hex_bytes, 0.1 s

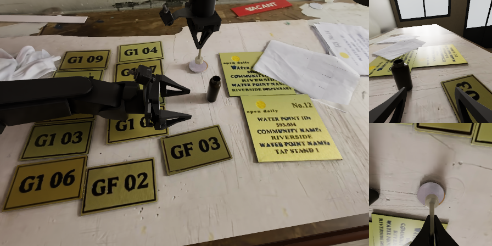R 46 299 442, 0 100 2, -26 -2 97, 5. L 6 314 237, 99 10 4, 3 9 -100, 68. Base. Camera 386, 1 86 50, 100 -1 0

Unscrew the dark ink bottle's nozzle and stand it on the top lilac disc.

800800800800800800FFF80A83E7FF7FB8077FC4E7800800800
